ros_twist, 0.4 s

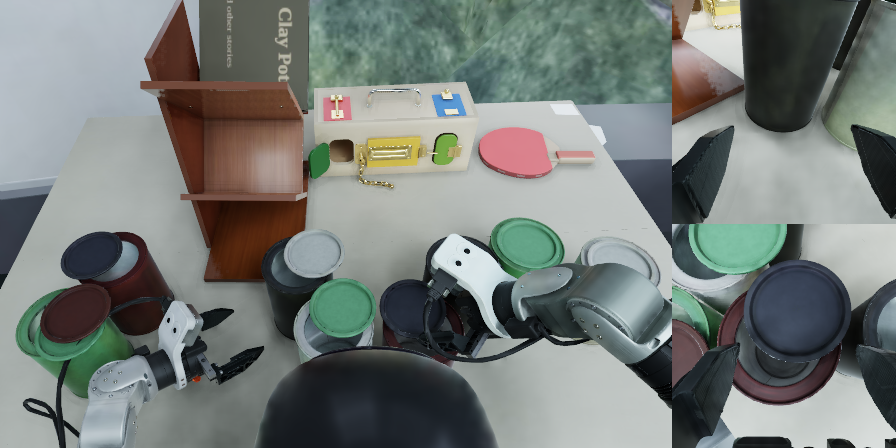R 297 -98 164, 35 52 -78, 82 -58 -2, 80. L 320 170 74, 61 -75 -26, -75 -65 11, 81. Camera 7 7 674, 65 4 -76, 3 -100 -3

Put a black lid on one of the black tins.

right_twist: {linear: {x: 0.013, y: 0.017, z: -0.027}, angular: {x: 0.00, y: 0.01, z: 0.00}}
right_gripper: {position: 0.081}
left_twist: {linear: {x: 0.000, y: 0.000, z: 0.000}, angular: {x: 0.00, y: 0.00, z: 0.00}}
left_gripper: {position: 0.081}
